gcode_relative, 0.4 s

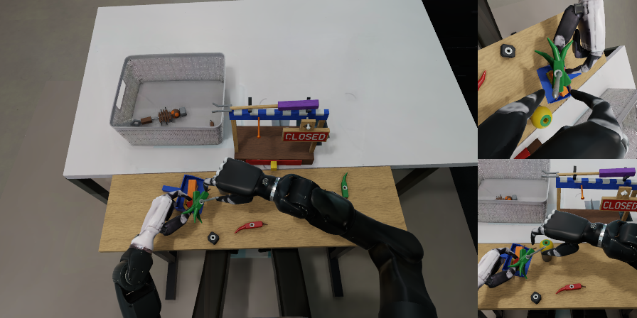R 406 70 173, 1 62 -78, 45 70 56, 30, tips 2 89 167, 2 138 186, -10 96 122, -27 101 119, -48 106 117. L 413 134 95, 33 -81 -49, 93 17 33, 15, tips -4 107 162, -3 144 171, 7 109 114, 24 112 115, 42 111 114. Camera 146 -12 862, 45 2 -89, -4 -100 -4

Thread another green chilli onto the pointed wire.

T1 G91 G1 X-3.8 Y-55.1 Z8.4 A-5.6 B-6.7 C1.6 S35.9
T2 G91 G1 X0.0 Y0.0 Z0.0 A0.0 B0.0 C0.0 S0.0
